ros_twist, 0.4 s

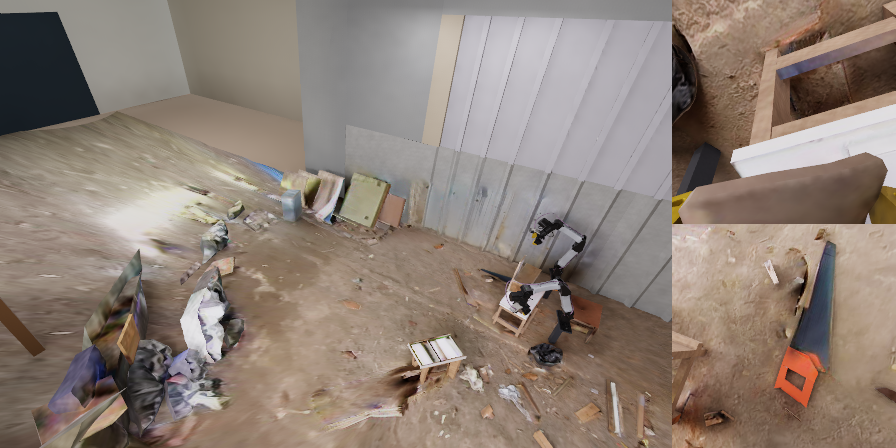R 275 -314 305, 46 -1 -89, -2 -100 0, 94. L 338 362 78, -13 -12 -98, 74 -68 -2, 62. Camera 1019 2453 2089, 32 -75 -58, -92 -39 0

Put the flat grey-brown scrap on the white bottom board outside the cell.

right_twist: {linear: {x: 0.000, y: 0.000, z: 0.000}, angular: {x: 0.00, y: 0.00, z: 0.00}}
right_gripper: {position: 0.094}
left_twist: {linear: {x: 0.056, y: -0.102, z: -0.002}, angular: {x: 0.01, y: -0.01, z: 0.29}}
left_gripper: {position: 0.022}
